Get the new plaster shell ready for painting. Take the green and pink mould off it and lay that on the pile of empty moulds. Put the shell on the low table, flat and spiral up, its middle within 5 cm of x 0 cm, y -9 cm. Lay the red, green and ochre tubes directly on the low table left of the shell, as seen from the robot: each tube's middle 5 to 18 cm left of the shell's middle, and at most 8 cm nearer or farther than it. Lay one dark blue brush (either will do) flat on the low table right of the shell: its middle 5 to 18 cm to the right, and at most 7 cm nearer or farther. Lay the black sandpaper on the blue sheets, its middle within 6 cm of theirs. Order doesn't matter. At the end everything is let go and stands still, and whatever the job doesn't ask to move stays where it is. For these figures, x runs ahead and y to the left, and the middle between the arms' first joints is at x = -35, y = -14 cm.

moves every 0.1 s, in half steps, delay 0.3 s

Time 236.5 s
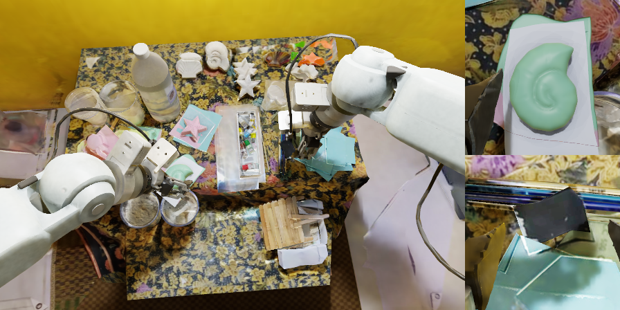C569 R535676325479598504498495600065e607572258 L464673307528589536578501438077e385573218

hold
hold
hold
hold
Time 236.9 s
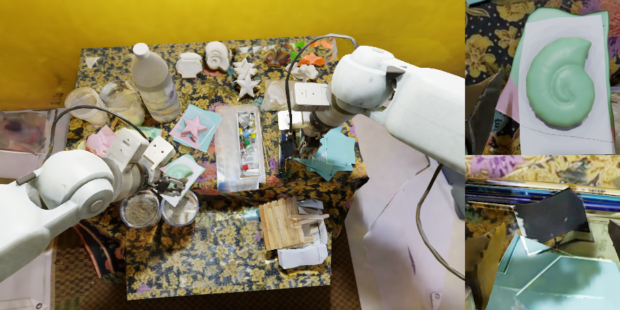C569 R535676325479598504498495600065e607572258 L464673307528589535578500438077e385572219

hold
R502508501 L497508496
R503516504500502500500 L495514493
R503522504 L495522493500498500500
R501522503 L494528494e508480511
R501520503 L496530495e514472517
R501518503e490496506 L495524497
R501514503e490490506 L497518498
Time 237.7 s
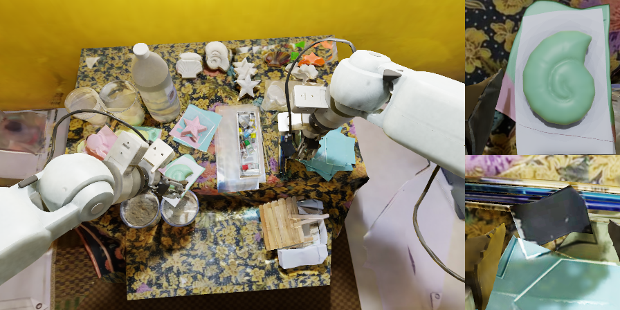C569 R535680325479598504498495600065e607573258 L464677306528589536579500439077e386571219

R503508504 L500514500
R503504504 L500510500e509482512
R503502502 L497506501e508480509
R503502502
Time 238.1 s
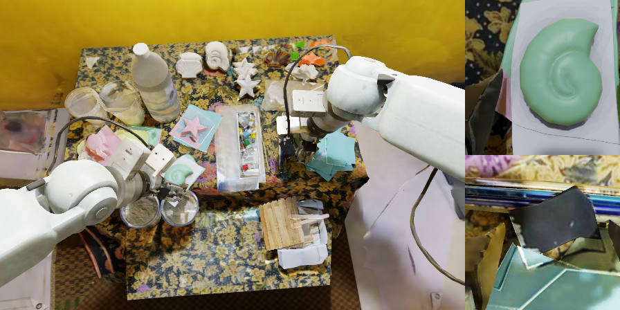C569 R535683325479598504498496600065e605573259 L464680306528589535579500439077e387569221

R503502502
R503502502
R503502502
R503502502
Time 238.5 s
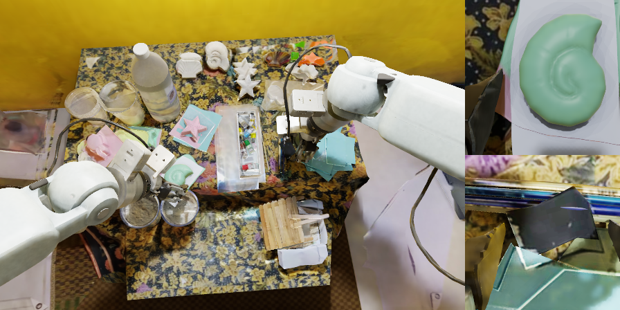C569 R535683325479598504498495600065e605573259 L463681306527589535579500438077e388567223

R503502502
R503502502500502500479 L500500500500500500471
R503500502500502500479 L500500500500500500471
R503502502501500498484 L500500500500500500478
R503502502501500498492 L500498500500500500488e512472511
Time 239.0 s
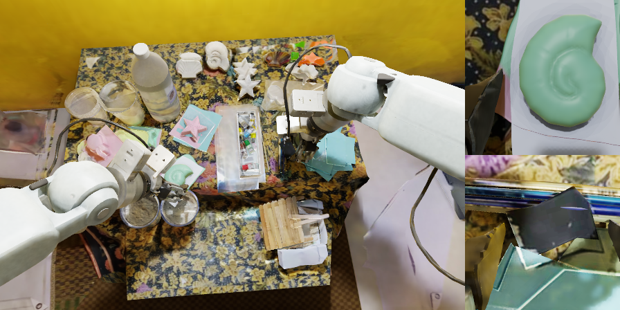C569 R535682325479598504499496600061e605573259 L463681306528589535579500438071e388566223

R503496502501500498491 L500490500500500500488e513464510
R501492503501500498491e492478502 L498480499502500501488
R492488502e485476506 L501472498
R481486505 L502470497e505470496
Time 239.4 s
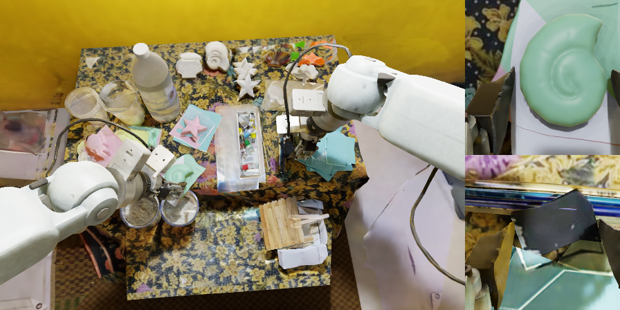C569 R535682325479598504499496600053e605572259 L463680306527589536579500439061e389564223

R485476503 L502454501e506458494
R495468502 L502442501
R500466504 L503436499
R499472502 L501434498
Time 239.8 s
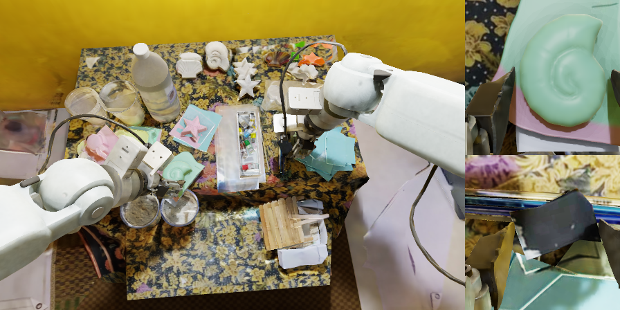C569 R533680325480598504498496600053e603569260 L463674306527589536579500439061e389558222

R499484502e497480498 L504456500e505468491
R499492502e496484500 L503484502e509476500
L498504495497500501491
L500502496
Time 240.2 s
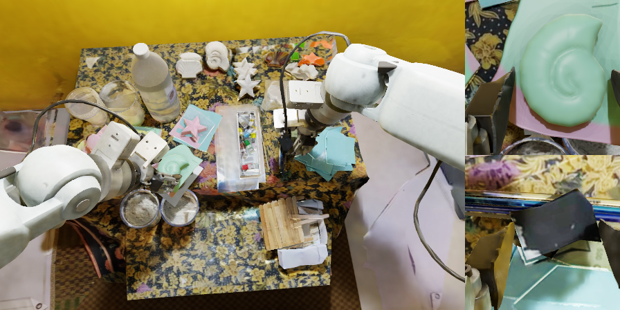C569 R532675326479598504499496600053e603567260 L463662306528589537579501439058e389552219

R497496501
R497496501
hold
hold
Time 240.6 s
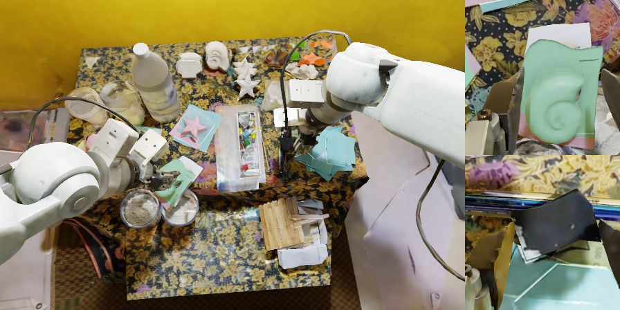C569 R533675326480598504499495600053e603565260 L463662306528589536579500439049e390550219

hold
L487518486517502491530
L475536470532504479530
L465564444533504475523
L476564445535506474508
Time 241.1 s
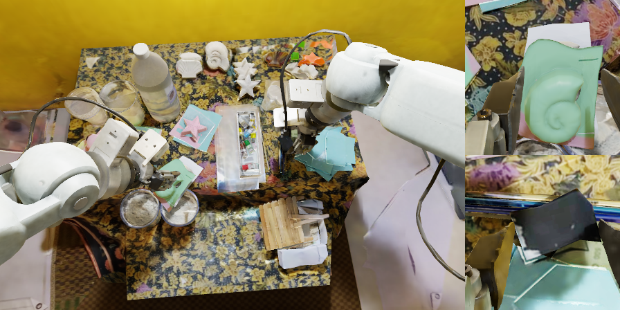C569 R533675326480598504499495600053e603565260 L463661307530586542579502438055e387553215

L486554467520502486500
L495552481
L505530507
L502534505
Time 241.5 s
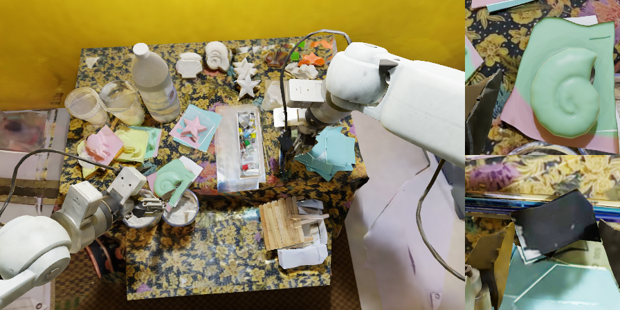C569 R533675326480598504499495600053e603565260 L457674298543569557578503438078e379564203

L501522503e501516510
L499510502e498512499
hold
hold
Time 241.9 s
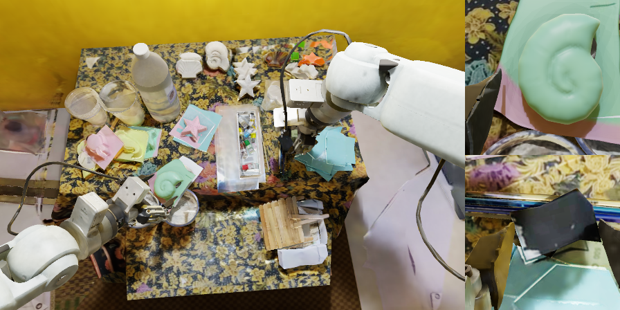C569 R533675326480598504499495600053e603565260 L458679299543569557578503437078e379566205

hold
hold
hold
hold
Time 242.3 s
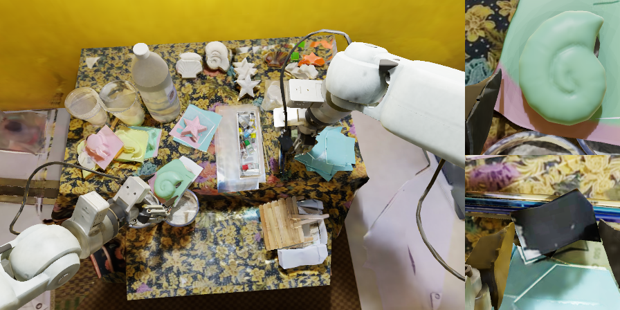C569 R533675326480598504499495600053e603565260 L458679300543569558578503437078e379567205

hold
L501500498500500500466
L500500500500500500466
L500500500500500500473
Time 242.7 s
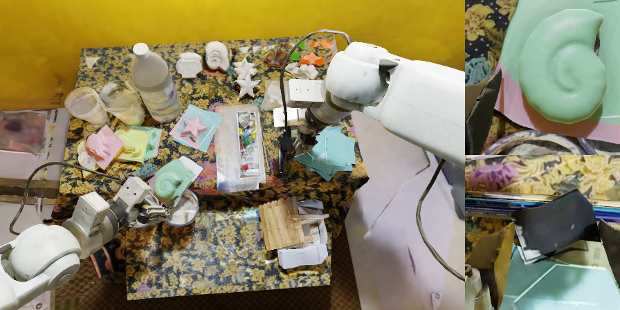C569 R533675326480598504499495600053e603565260 L458679300543569558578504437078e379568205

L501500498500502500483
L501492498500502500483
L499486497500500500483
L499472497497500501490
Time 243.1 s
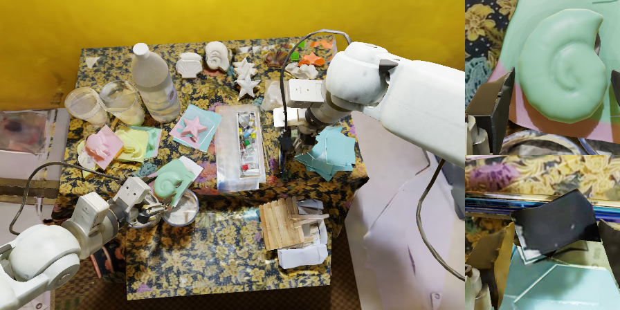C569 R533675326480598504499495600053e603565260 L458679300544569558578504437062e379567205

L500464496494500503490
L503452506482498511490
L507448513472496517490
L513440530474498518490e528452548
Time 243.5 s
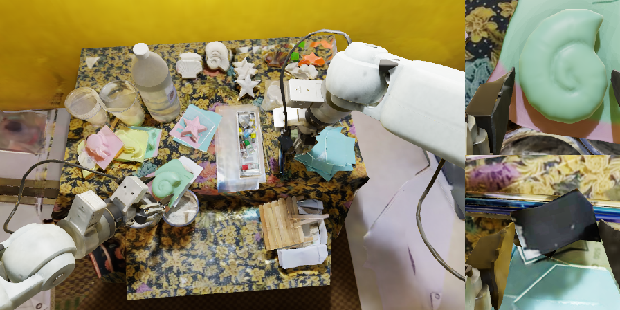C569 R533675326480598504499495600053e603565260 L457675299542571556577504437062e379565204

L505448535473498519490e541446562
L502460533481498513490
L505466532491498508490
L499488513494498503490e524468523
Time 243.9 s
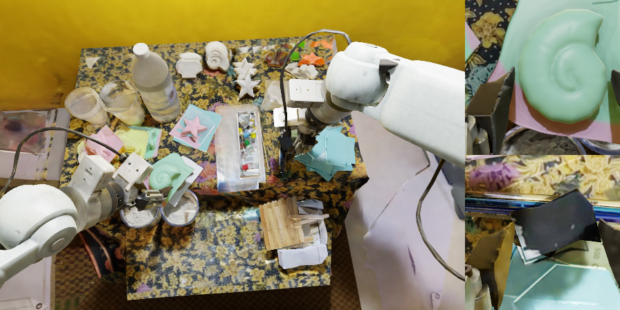C569 R533675326480598504499495600053e603565260 L458667301531587539579500438062e383557210

L502492508e515476511
L496500500
L500502496
hold
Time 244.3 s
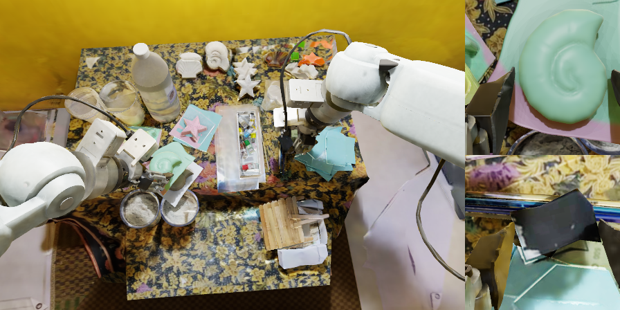C569 R533675326480598504499495600053e603565260 L458662306528589536579501438062e388551216

hold
hold
hold
hold
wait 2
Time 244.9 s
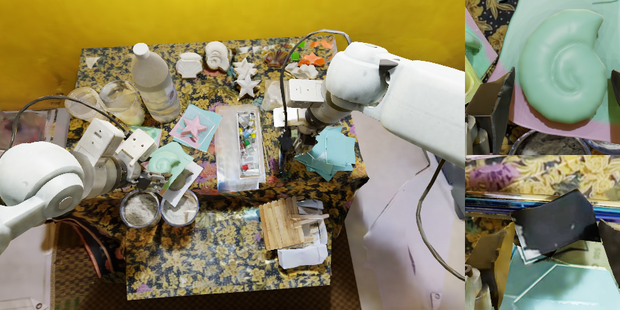C569 R533675326480598504499495600053e603565260 L458662305528589536579500438062e388550216

hold
R519500499499520502490 L478496511
R539500497499538502490 L456490521
R559504492497552501490 L421486538
R561504486496562500490e519440479 L407486544501496503490e505476491
R566502484497564501490e488396484 L396492550503484504490e506478497
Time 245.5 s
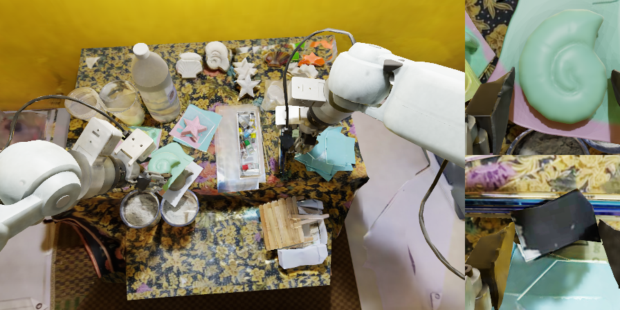C569 R537674326480598508513495599053e605563258 L455662306529589535578499438062e388550215

R585500493498568495490e483394481 L398496551503474504490
R579510494498554495490e494440485 L414504539500474500490
R555518492498534495490 L424510533500478500490
R523528492498514499490 L451520518500486500490e511490513
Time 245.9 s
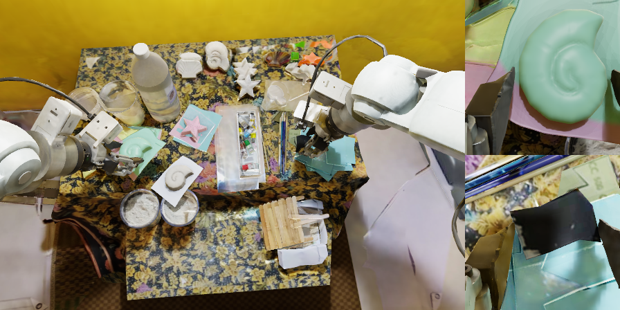C569 R549674324483597514559498581053e609555254 L435659316524589539585500447062e388547214

R507534495 L475524509500494500490e517484519
R502524497e468482512 L490526501
R502508501e459466511 L495524502
R507498504 L497520496
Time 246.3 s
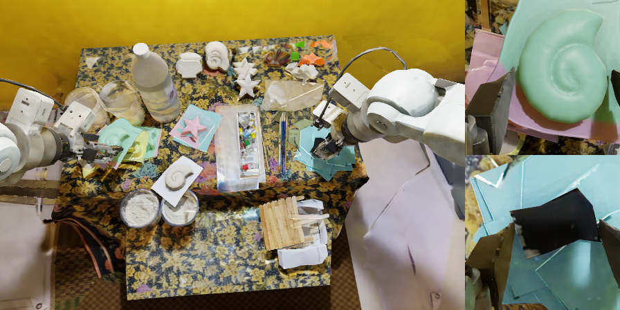C569 R553679323485598515567499574053e608550253 L427663319521589540589500454062e388548215

R508500502 L498508499e507494508
R504502500 Le506492506
hold
hold
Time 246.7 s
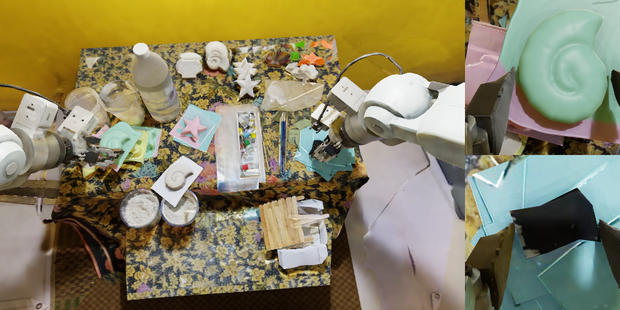C569 R554680323486598515567498574053e604548255 L427666319521589540589500454062e390547217

hold
R502500501500500500514 L497498501500500500514
R502498501501500498514 L498498499500500500511
R500478500501500498511e476464498 L496478495500500500509
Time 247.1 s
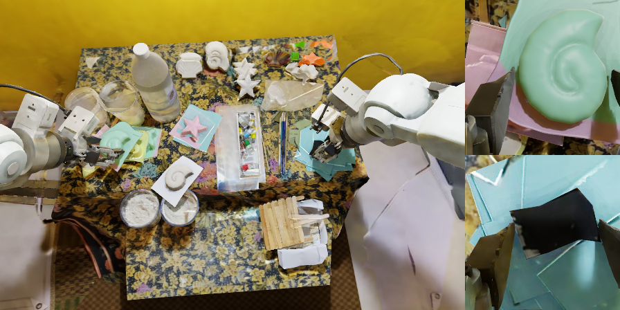C569 R554680323486598515567498574053e604547255 L427666320521589540589500454062e390546217

R497458498500500500505e470448492 L492458489e504466481
R486462492502516501500 L507450483e507456479
R475480479502534501500 L524454477499504502500
R455498458499546502500e475476500 L564480467499510502500
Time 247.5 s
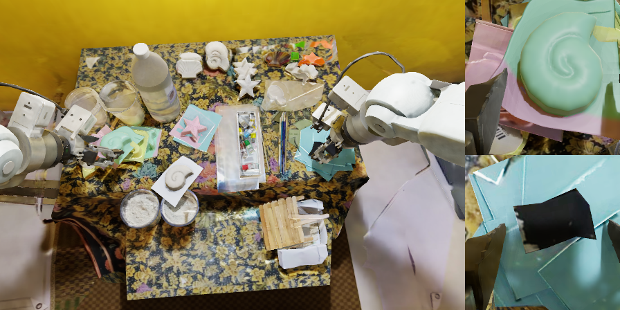C569 R553676323486598515567498574065e602544254 L426661319521589540589500455071e390544216

R442502456501554503500e460474505 L592500467500514500500
R445506455502554501500 L614512461498518499500
R445508451502554501500 L612512464498516499500e527484529
R441506453502554501500 L610516463498516499500e531486534
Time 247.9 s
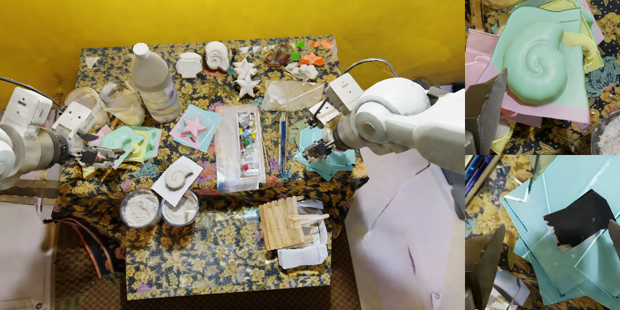C569 R546673319490597521588499547065e598539254 L436656314522589540587501450071e393538214

R440506452501554503500e562614521 L607518461500518500500
R451508461501542503500e587648521 L577542470498512499500
R456508464498536508500e559628513 L548564481498506499500
R468500480499518506500 L518570489
